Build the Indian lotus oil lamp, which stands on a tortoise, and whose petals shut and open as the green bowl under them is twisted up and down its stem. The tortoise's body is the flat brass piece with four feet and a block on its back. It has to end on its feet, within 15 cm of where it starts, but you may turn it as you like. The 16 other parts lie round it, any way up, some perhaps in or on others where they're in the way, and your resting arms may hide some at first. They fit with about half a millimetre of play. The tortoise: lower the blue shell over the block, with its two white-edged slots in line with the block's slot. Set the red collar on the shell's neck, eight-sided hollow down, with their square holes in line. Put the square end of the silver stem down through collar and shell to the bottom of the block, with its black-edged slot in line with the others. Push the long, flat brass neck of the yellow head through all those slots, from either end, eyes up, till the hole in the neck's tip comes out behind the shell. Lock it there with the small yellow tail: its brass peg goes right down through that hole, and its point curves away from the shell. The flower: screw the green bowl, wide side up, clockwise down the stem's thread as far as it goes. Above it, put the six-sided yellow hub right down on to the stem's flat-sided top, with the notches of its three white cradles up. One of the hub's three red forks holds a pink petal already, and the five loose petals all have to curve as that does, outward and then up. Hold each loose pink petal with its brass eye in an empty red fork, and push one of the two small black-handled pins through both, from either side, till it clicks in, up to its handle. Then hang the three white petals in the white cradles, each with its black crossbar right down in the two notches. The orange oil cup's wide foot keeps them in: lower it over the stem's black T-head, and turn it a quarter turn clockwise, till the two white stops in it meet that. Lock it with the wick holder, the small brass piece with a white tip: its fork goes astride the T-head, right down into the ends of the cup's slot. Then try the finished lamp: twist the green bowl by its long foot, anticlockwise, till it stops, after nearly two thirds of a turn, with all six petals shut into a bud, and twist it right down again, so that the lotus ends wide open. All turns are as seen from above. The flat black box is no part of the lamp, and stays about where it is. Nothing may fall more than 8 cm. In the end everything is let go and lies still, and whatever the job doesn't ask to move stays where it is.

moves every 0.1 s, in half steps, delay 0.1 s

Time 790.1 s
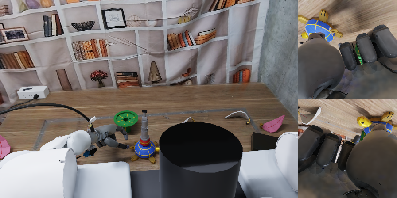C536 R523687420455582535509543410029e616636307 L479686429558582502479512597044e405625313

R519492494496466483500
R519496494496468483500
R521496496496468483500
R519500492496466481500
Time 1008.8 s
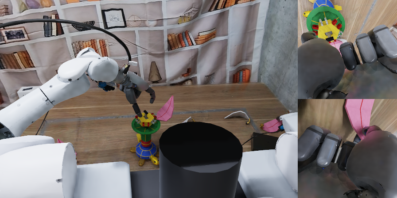C536 R659692471472567569406468493002e618626342 L497641432503600494541504591081e407605348

hold
R504494498
R506488497
R504478498
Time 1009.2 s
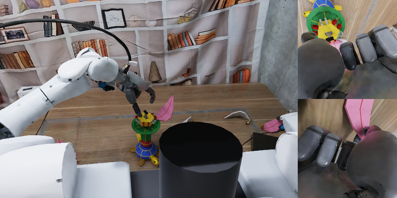C536 R660691471472567569406468493001e618626342 L497641432503600494541504591081e407605348

R500472500
R496464502
R494462503
R496474504
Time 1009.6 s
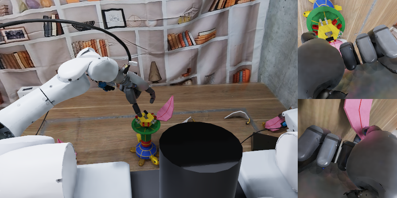C536 R660686471472567569406468494001e620625341 L497641432503600494541504591081e407605348

R498488502
hold
hold
hold
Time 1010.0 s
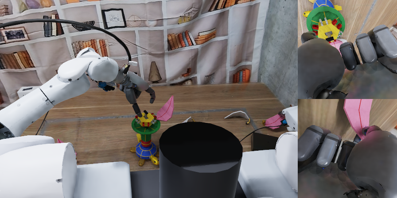C536 R659684471472567569406468493001e620625340 L497641432503600494541504591081e407605348

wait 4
R475486493504494496500 L494492499501496490460
R449472485511486493500 L490482497500492482460
R436468481513480493500 L480482496498488480469
R455478485509486495500 L486488497499492488484
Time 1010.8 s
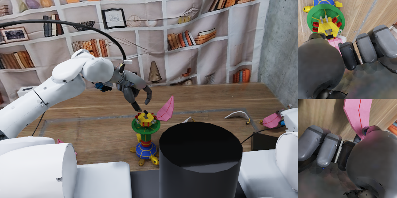C536 R653680469470565570405471486001e622626334 L496638432512599494538501593036e405605345

R457476486507486495500 L488488497499492488495
R447468485511482493500 L492480495498490482500
R438464482513480493500 L484478496498486480500
R457478486507488495500 L488486497499490488500
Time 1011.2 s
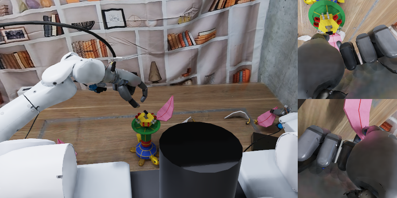C536 R643675466464561571407476473001e624626325 L494634431524597495531498595024e402605339

R457476486507488495500 L488486495497492488500
R447468485509484493500 L491478493498490482500
R436468481511480493500 L484476498498486482500
R455478487509486495500 L490486497499492488500
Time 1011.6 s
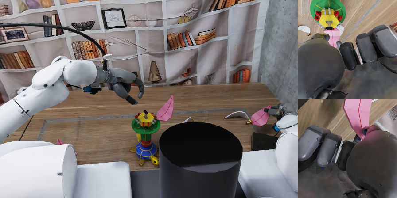C536 R633669463460559570409482463001e626625319 L492630430535593496524495597024e399606334

R457478486507486495500 L490484495499492488500
R447472483509482493500 L489478493498488484500
R436464481511480493500 L484474494496486481500
R455480485506486497500 L488484495497490488500
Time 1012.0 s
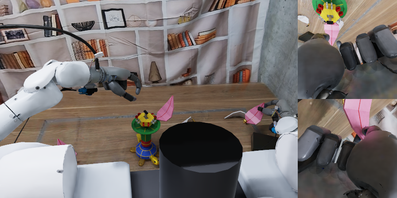C536 R623663460454556569413489452001e628623313 L491625430546589498516494599024e397605329

R455478487507486495500 L488482497497490490500
R447472485509484493500 L489474493497488486500
R434466481511480493500 L484468494498486484500
R455478485507486495500 L488482495497490490500
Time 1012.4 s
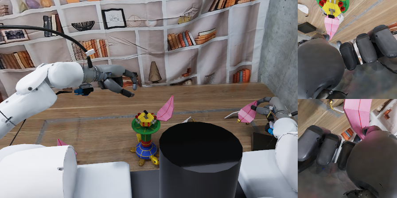C536 R612658457449554567419496442001e630621309 L489620429555583500507495600024e396605324

R457478486507486495500 L488480495497488490500
R447472483509484493500 L487470493495486485500
R436466481509480491500 L482464494495484485500
R455478485507486495500 L488476497497488490500
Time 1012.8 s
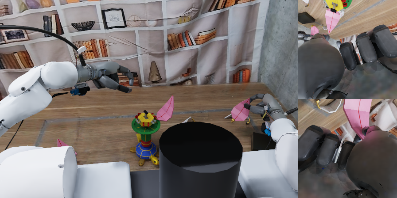C536 R602653454445553564426503433001e632618307 L486615428563578503498498600024e395605320

R455476485507486495500 L488472495497488492500
R445474482507484493500 L487462491493486489500
R436464481509480491500 L485452492493482487500
R455476487507486495500 L490466495497488492500
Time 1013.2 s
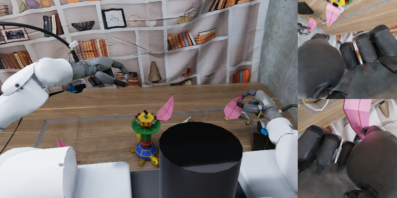C536 R592647451440553560434510426001e634615306 L483608427568573506487503599024e394605318

R457478488507486495500 L490464495497488494500
R445474482507484493500 L487456493491484491500
R436468479509480491500 L485442492493482491500
R455476485507486495500 L492454495496488496500
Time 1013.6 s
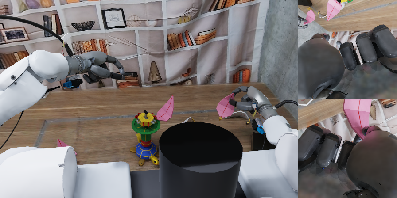C536 R582642448437553556443518420001e635613306 L481601425571569510477510597024e394604319

R457478488507488495500 L510482501498494498500
R445472484507484491500 L522504502498496500500
R434466479509480491500 L530516499496496500500
R455478485507486495500 L522510498
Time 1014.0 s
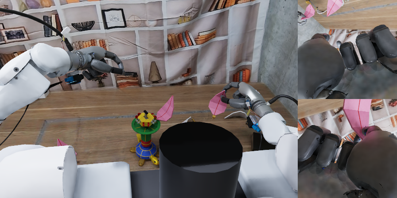C536 R572636445434554552453525415001e637610307 L482599426572568513471512595024e395604324

R457480486505486494500 L514504499
R445476482507484491500 L504500500
R432466479509482489500
R453476485507486495500
